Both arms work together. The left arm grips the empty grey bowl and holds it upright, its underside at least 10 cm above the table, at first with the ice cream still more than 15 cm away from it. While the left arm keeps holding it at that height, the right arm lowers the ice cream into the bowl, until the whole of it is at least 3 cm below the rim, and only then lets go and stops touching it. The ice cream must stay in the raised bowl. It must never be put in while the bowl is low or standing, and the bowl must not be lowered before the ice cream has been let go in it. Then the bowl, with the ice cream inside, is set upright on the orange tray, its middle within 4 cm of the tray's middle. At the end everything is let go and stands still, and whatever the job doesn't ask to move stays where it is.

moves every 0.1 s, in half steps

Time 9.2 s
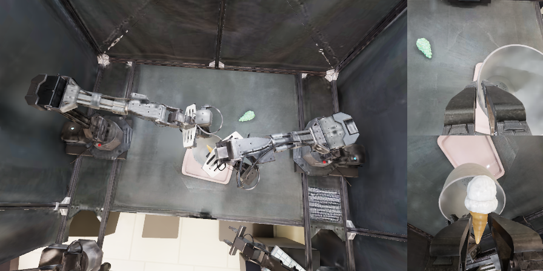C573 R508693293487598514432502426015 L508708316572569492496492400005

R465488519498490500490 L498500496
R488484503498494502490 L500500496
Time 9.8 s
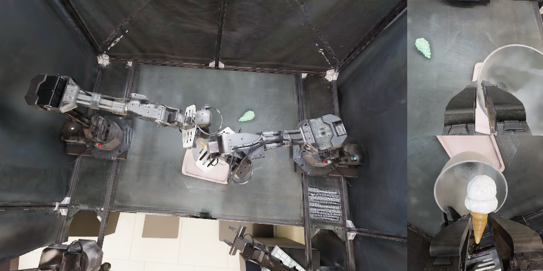C573 R505694295487598513434502425015 L508708316572569491496492400005

R504482494
R504486496
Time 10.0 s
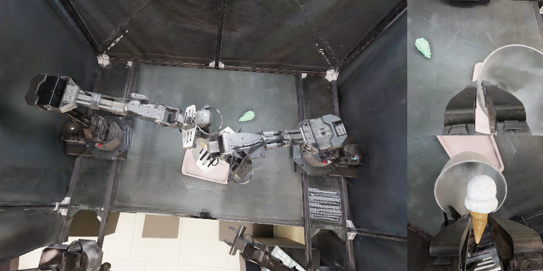C573 R505693295487598513434502424015 L508708316572569491496492400005

R504488496
R504490496
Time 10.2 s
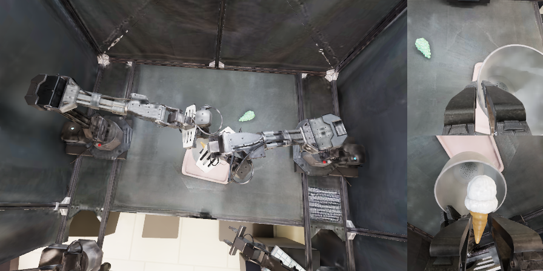C573 R505693295487598513435501424015 L508708316572569491496492400005

R504490496
R502494496
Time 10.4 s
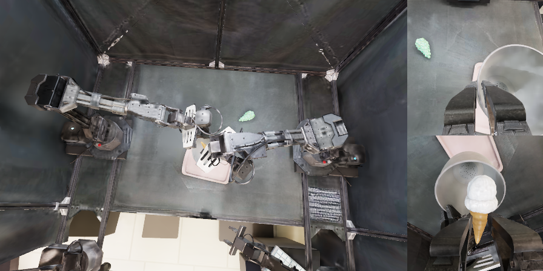C573 R505692295486598513435501424015 L508708316572569491496492400005

hold
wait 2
R494520506
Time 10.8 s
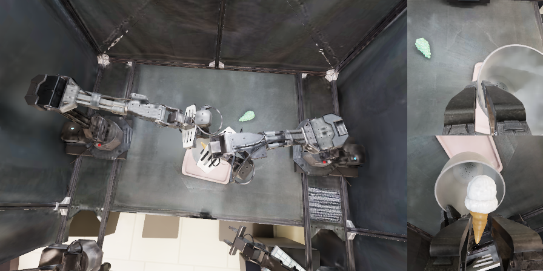C573 R505692295486598513435501424015 L508708316572569491496492400005

R489544511498502502490
R489582521
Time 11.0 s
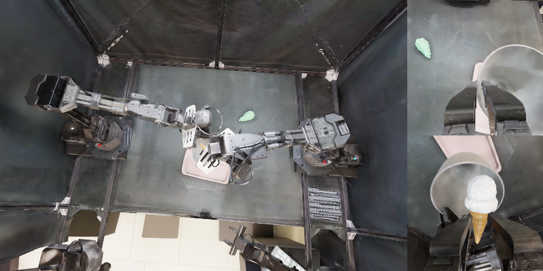C573 R504696294485598512436500423015 L508708316572569491496492400005

R492606529
R496608532
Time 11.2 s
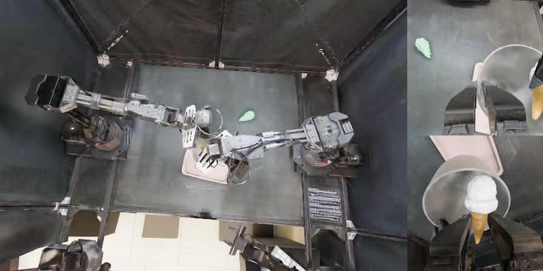C573 R503705296484598512436499423015 L508708316572569491496492400005

R502598530
R506582522
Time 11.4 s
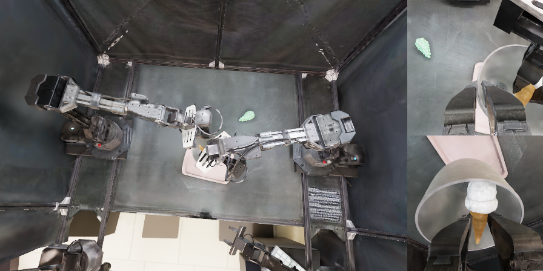C573 R503713297484598512436499423015 L508708316572569491496492400005

R507570518
R505554516
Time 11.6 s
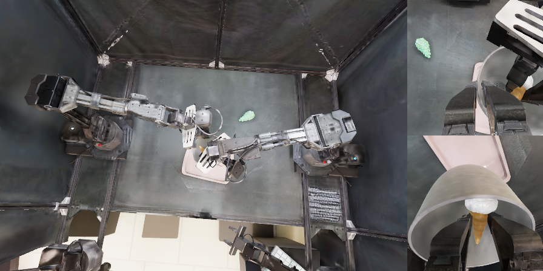C573 R503718297484598512436499423015 L508708316572569491496492400005

R505544514
R505528514
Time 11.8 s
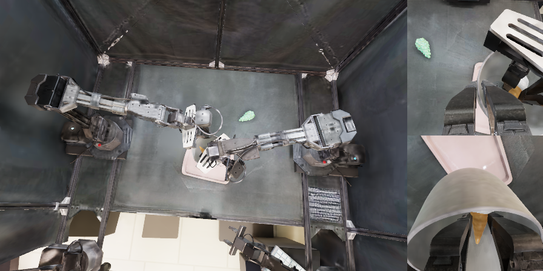C573 R503720298484598512436499423015 L508708316572569491496492400005

R505518512
R505512512
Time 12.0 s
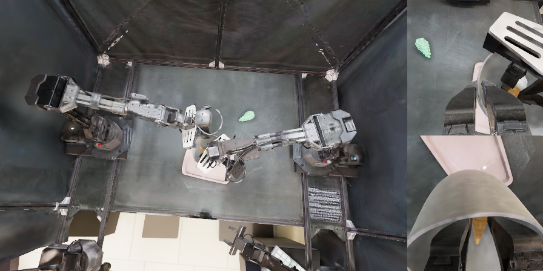C573 R503721298484598512436499423015 L508708316572569491496492400005

R505510512
R503510510500504498514
